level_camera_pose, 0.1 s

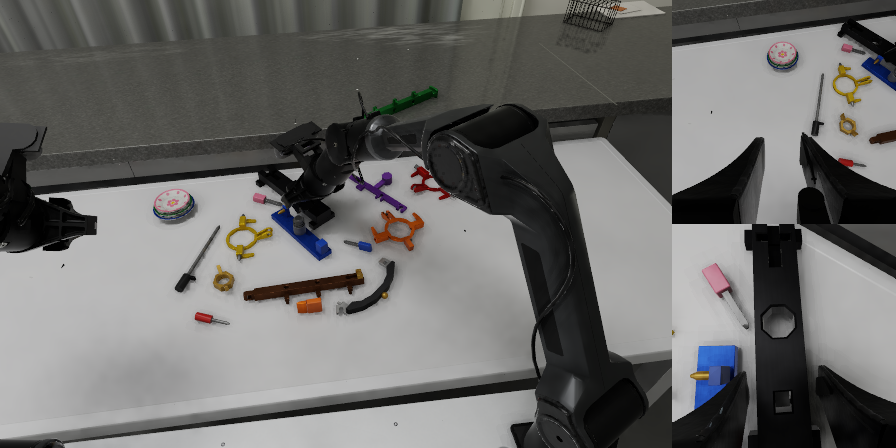R -73 551 636, -33 87 37, 75 0 67, 46. L -333 357 381, -2 72 70, 100 6 -3, 27. Camera 582, -3 70 72, 100 4 0
R482638409467587537575500567046 L417589345498572570600506497027

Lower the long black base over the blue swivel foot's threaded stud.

R482638409467587537575500567042 L417589345498572570600506497028
